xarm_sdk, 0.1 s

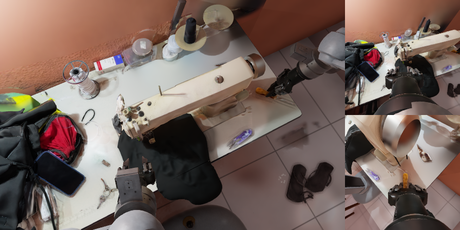R 500 -431 39, 9 29 -95, 76 -64 -13, 21. L 398 99 212, 58 -6 -81, -17 -98 -5, 38. Camera 271 37 878, 30 -11 -95, -34 -94 0
right.set_servo_cartesian([500.0, -430.8, 38.7, -172.5, -16.2, 47.9])
right.set_gripper_position(179)
left.set_servo_cartesian([398.2, 99.2, 211.6, -176.2, -35.8, -12.2])
left.set_gripper_position(314)

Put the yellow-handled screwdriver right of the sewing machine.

right.set_servo_cartesian([503.9, -429.8, 22.0, -172.8, -16.1, 47.6])
right.set_gripper_position(0)
left.set_servo_cartesian([398.5, 99.0, 211.8, -176.3, -36.0, -12.2])
left.set_gripper_position(320)
